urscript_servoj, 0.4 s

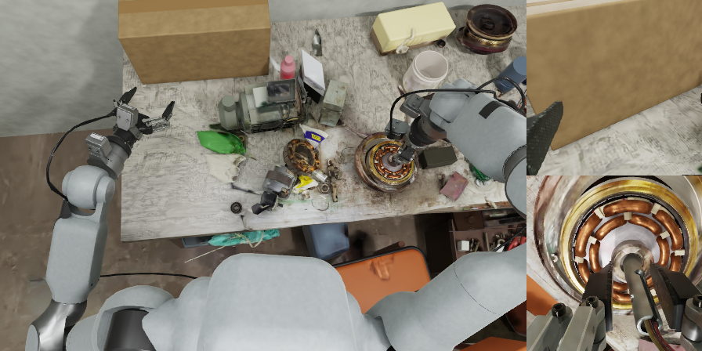R joints -97 -66 29 97 88 -21 -44, 448 -320 97, -1 2 -100, 88 -47 -2, 32. L joints 77 -48 -50 -120 -45 32 12, 538 319 182, 92 -28 -26, -29 -96 0, 100. Camera 57 22 1093, 30 1 -95, 8 -100 2
servoj([-1.6943, -1.1454, 0.5013, 1.6972, 1.5395, -0.3618, -0.7642]) # right
rq_move(173) # right
servoj([1.3406, -0.8307, -0.8740, -2.0978, -0.7938, 0.5610, 0.2113]) # left
rq_move(0) # left

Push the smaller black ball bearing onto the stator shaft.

servoj([-1.5925, -1.1727, 0.4881, 1.6803, 1.5231, -0.3825, -0.8870]) # right
rq_move(138) # right
